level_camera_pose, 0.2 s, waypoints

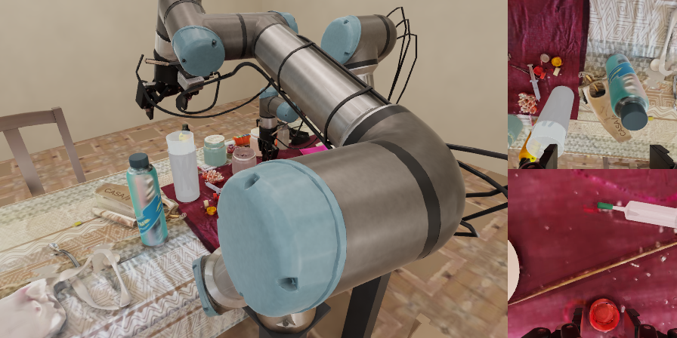R 59 658 1197, 0 100 0, 48 0 -88, 44. L -216 262 730, -30 88 36, -74 2 -67, 87. Camera 688, 0 50 86, 100 0 0
R515665549500600500548500412044 L446566433470588536426502433087

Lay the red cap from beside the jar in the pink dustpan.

R515666549500600499548499412043 L446566433470588536426502433088
